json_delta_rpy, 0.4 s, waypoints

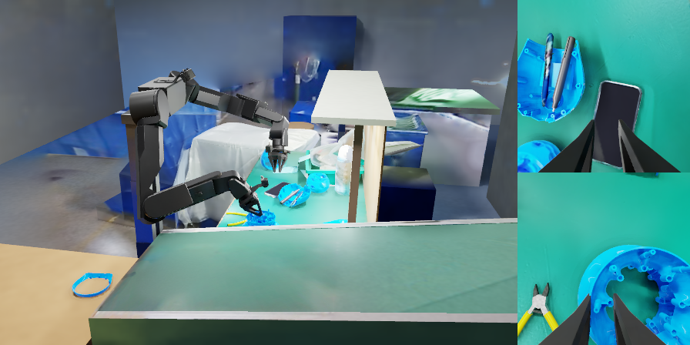R 399 -183 75, 57 14 -81, 21 -98 -2, 22. L 443 187 118, 0 -40 -92, -92 35 -15, 24. Camera 562 -1766 818, -10 93 -34, 99 10 0

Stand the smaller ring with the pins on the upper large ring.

{"right": {"position": {"x": -0.1, "y": 2.8, "z": -7.5}, "rotation": {"roll": 0.4, "pitch": 1.1, "yaw": 0.1}, "grip": 0.00}, "left": {"position": {"x": -0.1, "y": -0.1, "z": -0.1}, "rotation": {"roll": 0.0, "pitch": 0.1, "yaw": 0.0}, "grip": 0.25}}
